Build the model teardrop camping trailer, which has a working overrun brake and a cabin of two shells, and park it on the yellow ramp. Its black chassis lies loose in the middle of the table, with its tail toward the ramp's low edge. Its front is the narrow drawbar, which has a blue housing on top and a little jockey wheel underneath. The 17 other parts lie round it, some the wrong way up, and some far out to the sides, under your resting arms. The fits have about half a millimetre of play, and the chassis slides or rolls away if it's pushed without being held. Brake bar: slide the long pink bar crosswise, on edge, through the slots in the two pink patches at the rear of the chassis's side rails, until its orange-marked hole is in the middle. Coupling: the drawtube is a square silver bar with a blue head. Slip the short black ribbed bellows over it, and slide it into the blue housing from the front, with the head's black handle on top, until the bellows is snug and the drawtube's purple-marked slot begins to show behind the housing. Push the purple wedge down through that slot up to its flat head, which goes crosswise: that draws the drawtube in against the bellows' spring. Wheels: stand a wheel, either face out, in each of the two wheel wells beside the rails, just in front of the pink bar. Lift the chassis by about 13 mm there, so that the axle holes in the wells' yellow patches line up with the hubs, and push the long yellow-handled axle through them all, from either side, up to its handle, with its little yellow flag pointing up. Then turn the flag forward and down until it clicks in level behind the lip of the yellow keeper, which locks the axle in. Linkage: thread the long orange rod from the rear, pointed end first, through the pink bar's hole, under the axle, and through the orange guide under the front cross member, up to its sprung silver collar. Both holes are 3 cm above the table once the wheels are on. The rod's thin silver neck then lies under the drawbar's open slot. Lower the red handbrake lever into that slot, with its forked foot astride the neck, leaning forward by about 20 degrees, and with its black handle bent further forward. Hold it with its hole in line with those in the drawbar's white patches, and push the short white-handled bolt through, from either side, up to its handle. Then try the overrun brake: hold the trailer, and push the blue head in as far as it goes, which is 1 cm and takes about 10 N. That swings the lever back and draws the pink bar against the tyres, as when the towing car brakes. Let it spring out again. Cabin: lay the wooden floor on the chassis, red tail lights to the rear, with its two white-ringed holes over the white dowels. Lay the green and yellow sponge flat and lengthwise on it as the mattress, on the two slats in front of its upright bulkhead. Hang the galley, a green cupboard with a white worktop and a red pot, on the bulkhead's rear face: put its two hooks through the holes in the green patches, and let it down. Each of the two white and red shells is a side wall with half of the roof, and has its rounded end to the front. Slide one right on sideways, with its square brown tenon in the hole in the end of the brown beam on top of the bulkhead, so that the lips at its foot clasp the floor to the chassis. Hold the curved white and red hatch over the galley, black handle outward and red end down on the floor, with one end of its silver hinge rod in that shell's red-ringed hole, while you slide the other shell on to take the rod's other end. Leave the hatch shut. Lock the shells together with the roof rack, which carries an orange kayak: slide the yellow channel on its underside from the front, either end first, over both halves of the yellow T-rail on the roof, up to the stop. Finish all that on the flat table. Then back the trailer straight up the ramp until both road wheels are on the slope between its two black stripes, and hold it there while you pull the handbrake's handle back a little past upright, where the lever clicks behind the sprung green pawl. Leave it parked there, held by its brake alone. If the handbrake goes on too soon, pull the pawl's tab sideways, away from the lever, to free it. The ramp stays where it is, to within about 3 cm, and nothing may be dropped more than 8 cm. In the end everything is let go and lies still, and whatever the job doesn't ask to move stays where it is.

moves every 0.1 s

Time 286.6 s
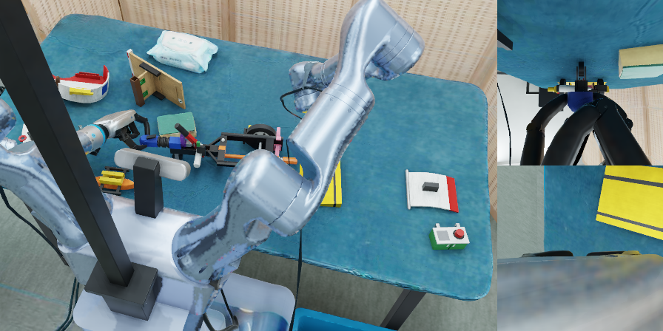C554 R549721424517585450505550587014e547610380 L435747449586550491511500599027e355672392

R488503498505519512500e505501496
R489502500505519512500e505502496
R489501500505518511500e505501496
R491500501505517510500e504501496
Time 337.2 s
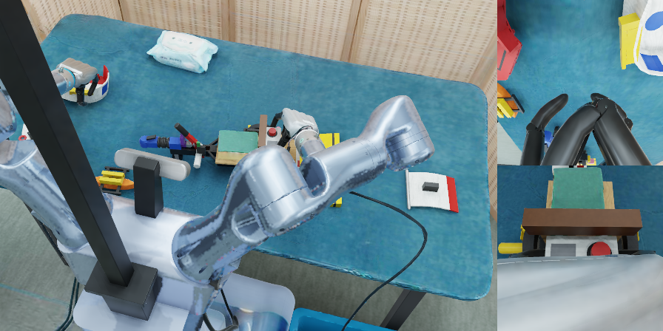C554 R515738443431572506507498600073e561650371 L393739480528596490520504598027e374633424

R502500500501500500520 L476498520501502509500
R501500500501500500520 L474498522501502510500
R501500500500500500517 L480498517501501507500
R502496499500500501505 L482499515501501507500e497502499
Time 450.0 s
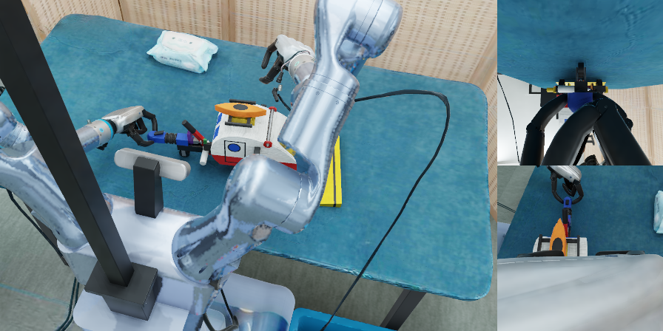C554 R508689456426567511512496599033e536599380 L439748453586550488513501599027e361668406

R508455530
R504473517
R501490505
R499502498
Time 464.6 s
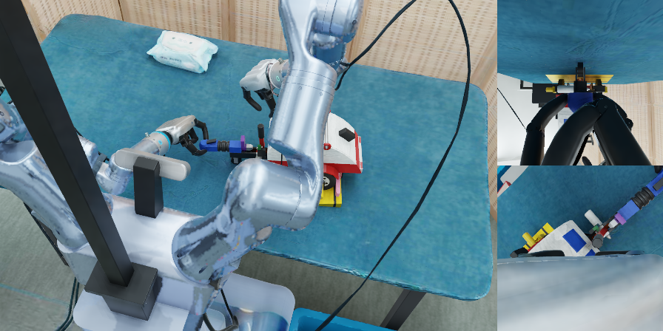C554 R509709443506596472436525572032e526599385 L473748447588546493508500600027e389683408

R512472487 Le505496506
R514472484 Le506495507
R515471483
R512477485
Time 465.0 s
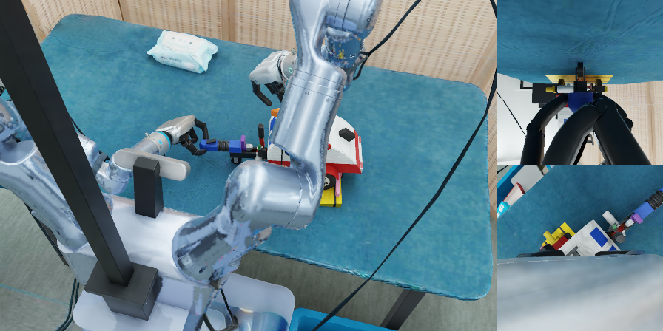C554 R515698436506596472436525573032e528590376 L473748447588546493508500600027e390682409

R514478486
R517476483
R520474482
R512484488 Le505495506
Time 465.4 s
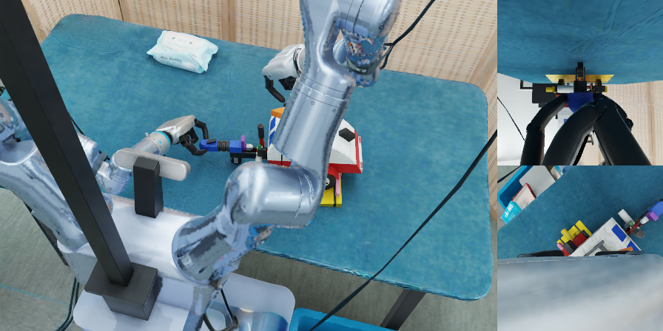C554 R521689430506596472436525573032e530584366 L473748447588546493508501600027e390682410

R514486489 L500500499500500500518e506495506
R520482486 L500500500500500500518
R527478485 L500500500500500500516
R517486491 L500500500500500500505
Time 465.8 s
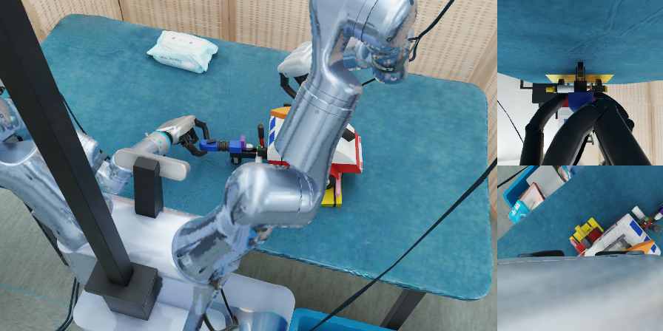C554 R529683425506596472436525573032e532582360 L473748447588546493508500600034e391681411

R519489494 L497498500
R526488493 L494496500
R536486492 L492495501
R522492494 L494498500
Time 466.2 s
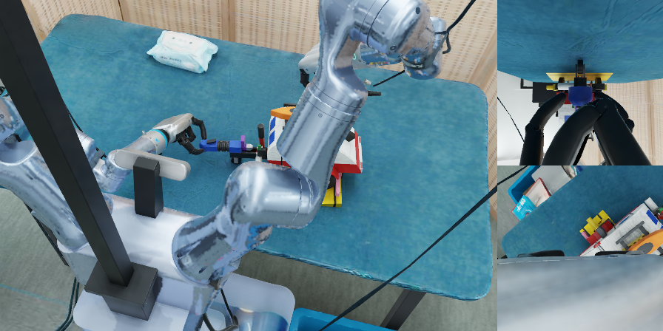C554 R539678422506596472436525573032e534582358 L471747447588546493508500600034e389679412

R523497499 L492495500e496492506
R530498502 L488490500e492489508
R539499503 L485487502
R521499501 L491493501
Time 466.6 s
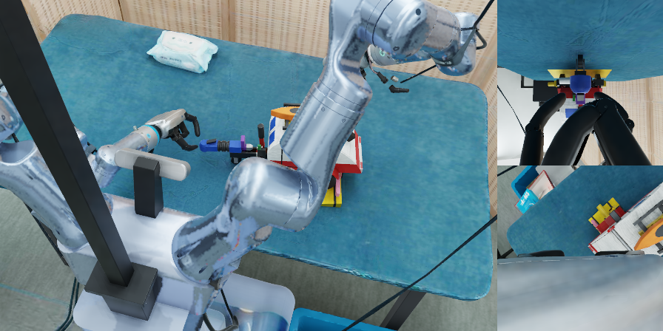C554 R550677423506596473436525573032e538586363 L467743447588546493508500600034e385676414

R520506504499500501540 L487491502500499500540
R526511508500499501540 L481486502499500500540
R532513508500500500540 L476484504500500501540
R519509505500500500532 L484490502500500501530
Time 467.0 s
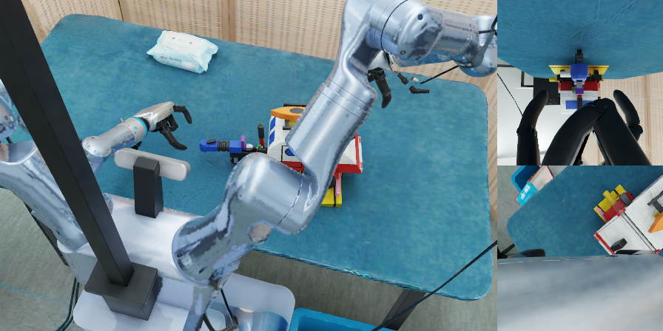C554 R560680426506596473435525572084e543593369 L460738448588546493508500600085e379671415

R512511503499500501521 L487490501500500500519
R509514503500500501508 L486489501500500500507
R510515502 L485490503
R507511502 L489492502
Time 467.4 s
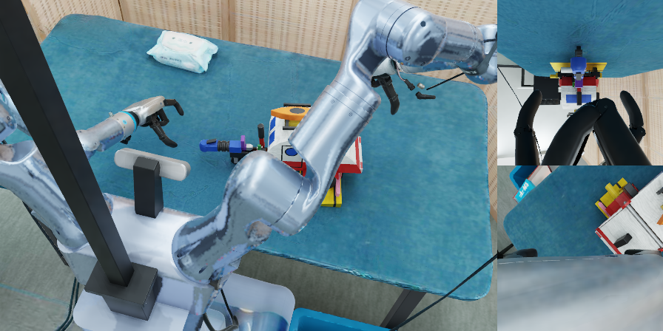C554 R564685427506596472435525572095e546598371 L455733449588546493508500600094e374667416

R506509502 L491493501
R505507502 L493495500
R504507501 L494496500
R503506501 L494496500
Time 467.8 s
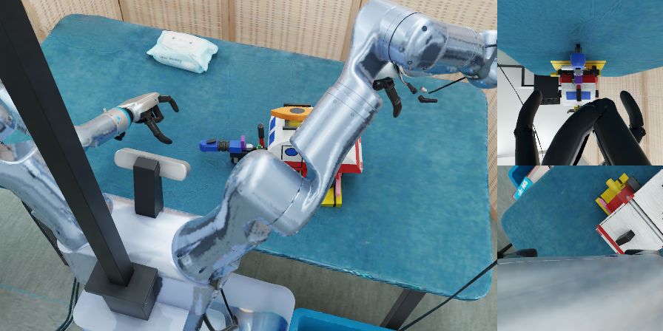C554 R566688428506596473435525572095e548601373 L452731449588546493508500600094e371664416

R504506501 L494496500
R504505502 L494496500
R503504501 L496498500e493498497
R501502500 L498499500e495500497
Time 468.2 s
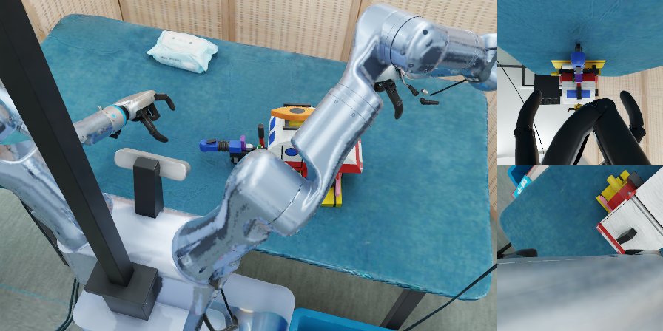C554 R567690429506596473435525572095e548603374 L450730450588547493508500600094e369663415

hold
hold
hold
hold
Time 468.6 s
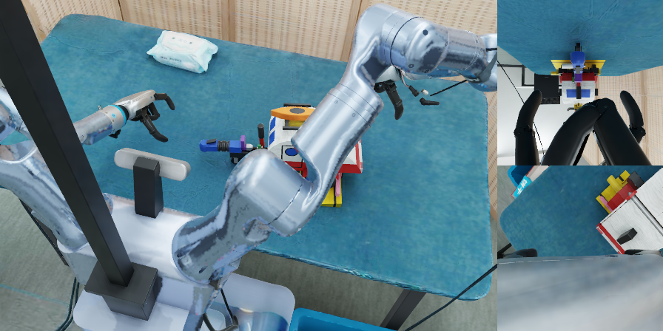C554 R567690429506596473435525572095e549603374 L450730450588546493508500600094e369663415

hold
hold
hold
hold
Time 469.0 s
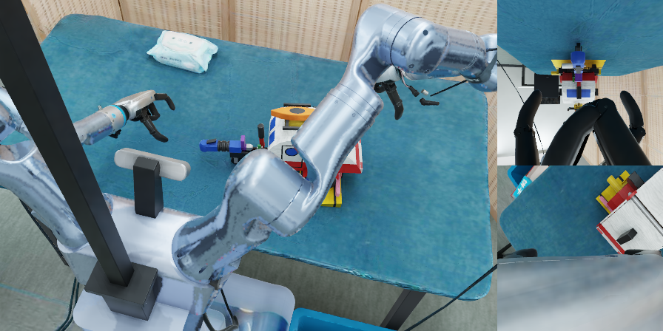C554 R567690429506596473435524572095e549603374 L450730449588546493508500600094e369663415

hold
hold
hold
hold
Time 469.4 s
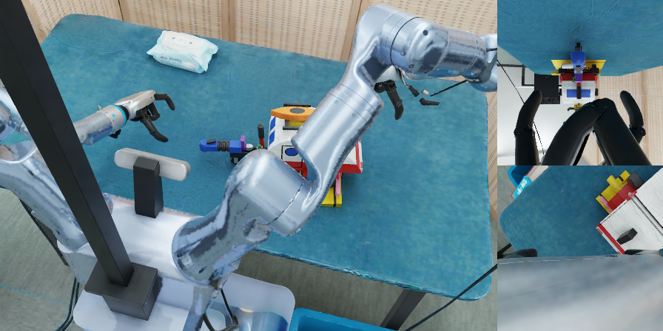C554 R567690429506596473435524572095e549603374 L450730449588546493508500600094e369663415

done
